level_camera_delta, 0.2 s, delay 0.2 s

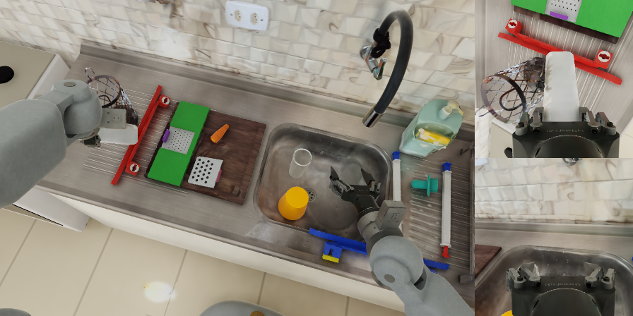R 299 791 326, -4 48 88, 99 11 -1, 84. L -378 738 416, -27 89 37, 1 39 -92, 52. Camera 1025, 0 91 41, 100 0 0

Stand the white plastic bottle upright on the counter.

R480518513493497498499 L449507500492503515493
